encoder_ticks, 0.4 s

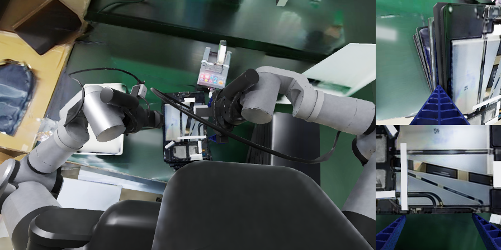R joints -77 -55 72 -111 -87 63 -116, 325 -32 171, -5 40 -91, 99 13 1, 103. L joints -24 51 -19 -130 62 90 31, 308 138 168, 20 -35 -92, 6 -93 37, 0. Camera 134 27 895, 24 2 -97, 7 -100 0
1173,1427,2866,790,1057,2759,734,103,1779,2624,1837,570,2757,3067,2397,0

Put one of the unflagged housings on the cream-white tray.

1158,1461,2837,794,1039,2742,757,103,1793,2662,1903,570,2839,3061,2442,0
